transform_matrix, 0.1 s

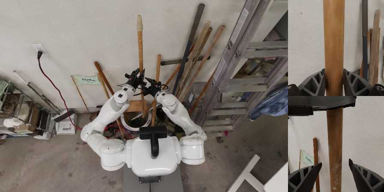R 477 16 1097, 80 58 -14, 59 -81 0, 49. L 505 25 1193, 84 -54 1, -54 -84 -1, 20. Camera -143 42 2003, 49 -2 -87, -6 -100 -1
right matrix: 0.120 0.588 0.800 0.477 0.081 -0.809 0.583 0.016 0.989 -0.005 -0.145 1.097; gripper: 0.049
left matrix: -0.016 -0.537 0.843 0.505 -0.006 -0.843 -0.537 0.025 1.000 -0.014 0.010 1.193; gripper: 0.020

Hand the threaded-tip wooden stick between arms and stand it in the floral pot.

right matrix: 0.121 0.581 0.805 0.464 0.077 -0.814 0.576 0.002 0.990 -0.008 -0.143 1.091; gripper: 0.050
left matrix: -0.017 -0.530 0.848 0.505 -0.006 -0.848 -0.530 0.027 1.000 -0.014 0.012 1.187; gripper: 0.000
